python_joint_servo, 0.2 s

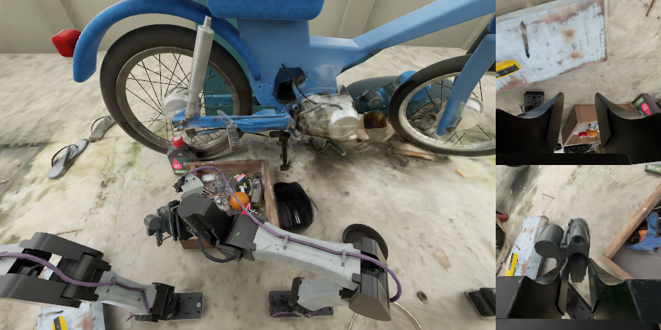R joints 68 75 64 -13 13 32, 171 171 267, 53 74 -41, 62 -67 -40, 26. L joints 86 104 104 -83 9 -22, 62 528 205, 16 10 -98, 94 30 18, 44. Camera -91 -12 820, 64 -4 -76, -2 -100 3
right.servo_j([1.194, 1.314, 1.112, -0.233, 0.225, 0.554])
right.gripper.move(0.026)
left.servo_j([1.499, 1.819, 1.808, -1.443, 0.157, -0.392])
left.gripper.move(0.044)

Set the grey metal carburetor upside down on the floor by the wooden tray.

right.servo_j([1.214, 1.265, 1.065, -0.410, 0.256, 0.501])
right.gripper.move(0.000)
left.servo_j([1.548, 1.863, 1.796, -1.448, 0.057, -0.256])
left.gripper.move(0.038)
